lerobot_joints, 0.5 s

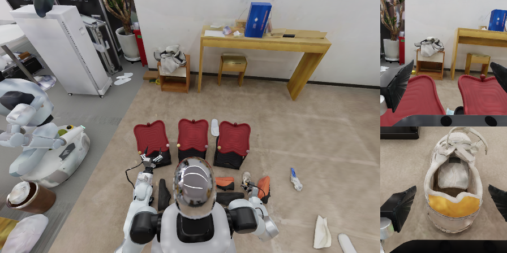R joints -63 56 16 42 45 14 -9, 401 -559 32, 78 -18 -60, -23 -97 0, 88. L joints 82 -64 -34 -124 -30 -4 0, 500 235 597, 96 -18 19, -20 -98 7, 94. Camera -128 24 1557, 64 -4 -77, -7 -100 0
{"right_j1.pos": -63.1, "right_j2.pos": 56.5, "right_j3.pos": 16.2, "right_j4.pos": 41.9, "right_j5.pos": 44.7, "right_j6.pos": 14.3, "right_j7.pos": -8.9, "right_grip.pos": 94, "left_j1.pos": 81.7, "left_j2.pos": -64.3, "left_j3.pos": -34.0, "left_j4.pos": -124.4, "left_j5.pos": -29.6, "left_j6.pos": -3.8, "left_j7.pos": -0.3, "left_grip.pos": 100}

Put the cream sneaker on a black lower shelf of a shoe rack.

{"right_j1.pos": -61.3, "right_j2.pos": 57.0, "right_j3.pos": 15.8, "right_j4.pos": 39.2, "right_j5.pos": 44.4, "right_j6.pos": 15.1, "right_j7.pos": -10.2, "right_grip.pos": 22, "left_j1.pos": 81.7, "left_j2.pos": -64.3, "left_j3.pos": -34.0, "left_j4.pos": -124.4, "left_j5.pos": -29.6, "left_j6.pos": -3.8, "left_j7.pos": -0.3, "left_grip.pos": 100}
